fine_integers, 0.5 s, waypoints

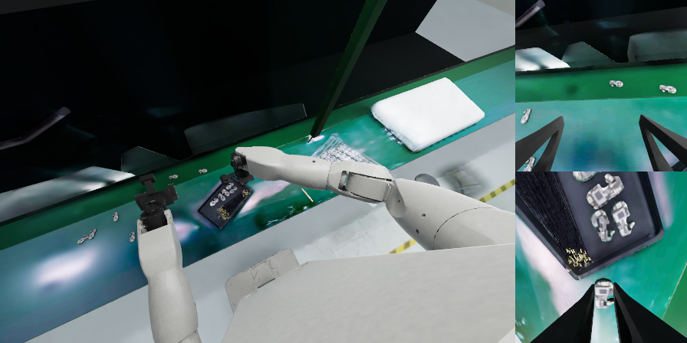R 539 -80 70, 1 -1 -100, 100 -1 1, 22. L 600 273 170, 80 7 -60, -1 -99 -14, 89. Base. Head -25 62. Camera 183 33 875, 41 -21 -89, -43 -90 2
53876,-8036,6953,22253,21986,36,2233,59967,27280,16961,-27102,1090,-13405,8941,0,0,0,-4371,10755

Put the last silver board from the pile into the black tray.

52896,-308,3298,22525,21988,119,1695,59973,27276,16961,-27098,1090,-13412,8942,0,0,0,-4368,10731
